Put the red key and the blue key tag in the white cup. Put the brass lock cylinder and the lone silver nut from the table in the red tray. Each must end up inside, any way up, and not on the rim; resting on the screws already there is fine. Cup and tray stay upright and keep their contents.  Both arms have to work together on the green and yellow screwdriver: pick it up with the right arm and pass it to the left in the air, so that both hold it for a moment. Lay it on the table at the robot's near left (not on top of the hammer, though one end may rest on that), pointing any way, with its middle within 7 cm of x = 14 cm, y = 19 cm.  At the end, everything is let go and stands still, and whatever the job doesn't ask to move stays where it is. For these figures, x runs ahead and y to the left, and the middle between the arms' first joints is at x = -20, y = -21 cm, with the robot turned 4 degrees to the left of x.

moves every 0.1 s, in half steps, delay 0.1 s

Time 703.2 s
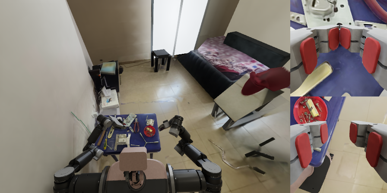C549 R541772383485594531592501539048e578729334 L442807409535589530568498426010e391738324

hold
hold
hold
hold
hold
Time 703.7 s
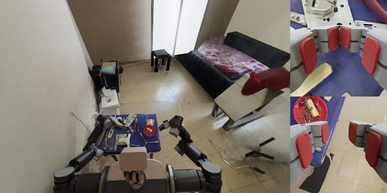C549 R541772383485594531592501539044e578729334 L442807409535589530568498426010e391738324

hold
hold
hold
R500498500500500500505
hold
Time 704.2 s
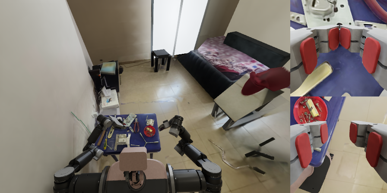C549 R541772383485594531592501539048e578729334 L442807409535589530568498426010e391738324

hold
hold
hold
hold
hold
